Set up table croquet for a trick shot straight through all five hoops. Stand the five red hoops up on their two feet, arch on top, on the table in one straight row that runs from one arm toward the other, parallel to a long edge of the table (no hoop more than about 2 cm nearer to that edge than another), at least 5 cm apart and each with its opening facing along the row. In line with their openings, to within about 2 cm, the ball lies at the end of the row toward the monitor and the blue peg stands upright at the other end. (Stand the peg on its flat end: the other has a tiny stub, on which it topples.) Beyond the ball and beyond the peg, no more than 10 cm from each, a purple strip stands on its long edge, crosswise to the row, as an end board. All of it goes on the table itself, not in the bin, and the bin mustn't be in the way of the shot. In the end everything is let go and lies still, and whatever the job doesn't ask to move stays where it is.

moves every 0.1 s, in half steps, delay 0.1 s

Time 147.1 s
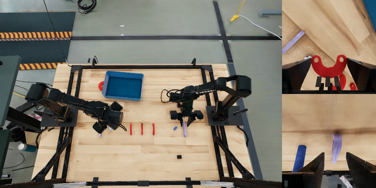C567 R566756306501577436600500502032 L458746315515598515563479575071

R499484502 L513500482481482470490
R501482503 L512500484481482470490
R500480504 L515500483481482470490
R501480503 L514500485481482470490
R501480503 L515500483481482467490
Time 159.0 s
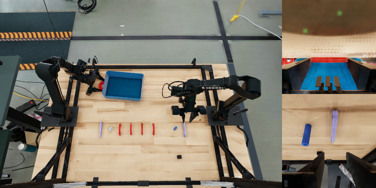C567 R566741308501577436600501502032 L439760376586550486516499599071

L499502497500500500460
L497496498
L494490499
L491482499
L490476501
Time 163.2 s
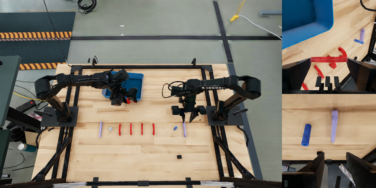C567 R566741308501577436600501502032 L489735335559576472574436480071

L547504466530526497490
L549504467530526497490
L549506467529528499490
L549506467529528499490
L549506467530528497490
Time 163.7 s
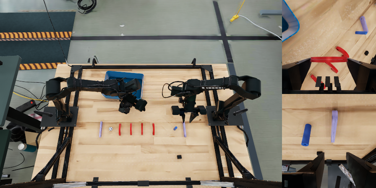C567 R566741308501577436600501502032 L501736327554581478564444447071

L547508466530528497490
L547508466530528497490
L549508467530528497490
L549510467532528498490
L547510466532528498490
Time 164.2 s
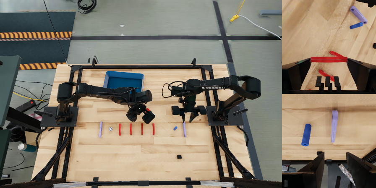C567 R566741308501577436600501502032 L513739318550585486546460421071

L549512467530528497490
L549514467529528499490
L548516468530528497490
L548516468530528497490
L547520466530528497490
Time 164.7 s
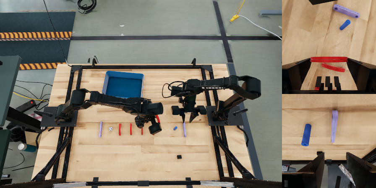C567 R566741308501577436600501502032 L527743309549587496520484403071

L549526467530528497490
L545530469529524499490
L530522481519516500490
L515524491510508499490
L509530496506504499490
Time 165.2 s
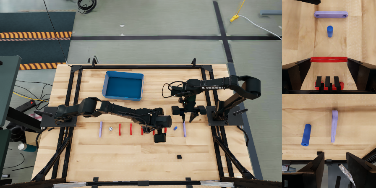C567 R566741308501577436600501502032 L535748303550587503503502400071

L506532494
L505526496502504501490
L503518499
L501516498
L500516500
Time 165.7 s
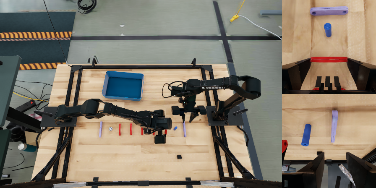C567 R566741308501577436600501502032 L536755303550586504500504400071

L500512500
L500510500
L499510502
L500512500
L498512499
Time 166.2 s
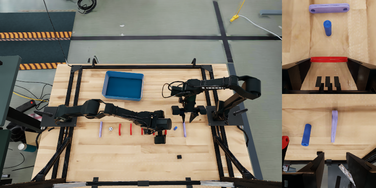C567 R566741308501577436600501502032 L537758303550586504500504400071

L498508499
hold
hold
hold
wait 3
L500500500500498500514
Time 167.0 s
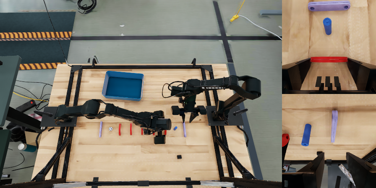C567 R566741308501577436600501502032 L536759303550586504500504400071

L500500500500500500509
L500500500500500500509
hold
hold
hold
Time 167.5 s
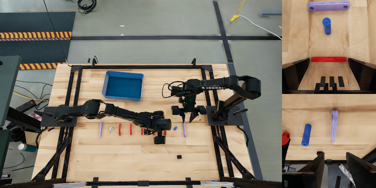C567 R566741308501577436600501502032 L536759302550586504500504400079

hold
L497488501
L491478499
L487462499
L482452498
L486434501
L488420500
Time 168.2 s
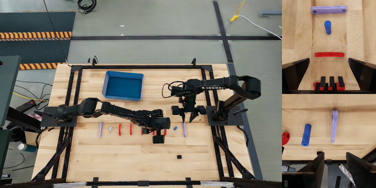C567 R566741308501577436600501502032 L533749302550587504500504400079

L494420499
L497430501
L500448500
L500460500
L498480499
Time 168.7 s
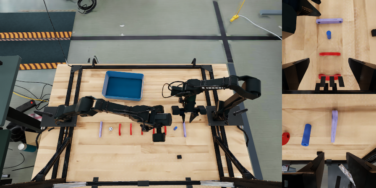C567 R566741308501577436600501502032 L533733302550586504500504400079

L500492500
hold
hold
hold
hold
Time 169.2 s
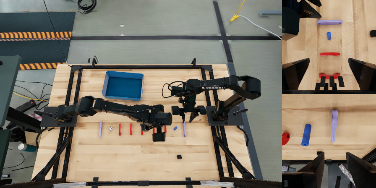C567 R566741308501577436600501502032 L533733302550587504500504400079

hold
hold
hold
hold
hold
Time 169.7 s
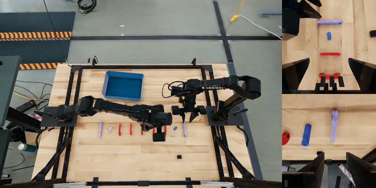C567 R566741308501577436600501502032 L533733302550586504500504400079

hold
hold
hold
hold
hold
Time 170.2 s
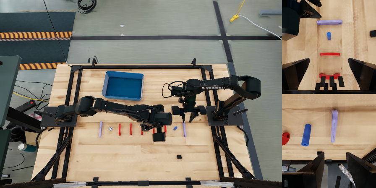C567 R566741308501577436600501502032 L533733302550586504500504400079

done
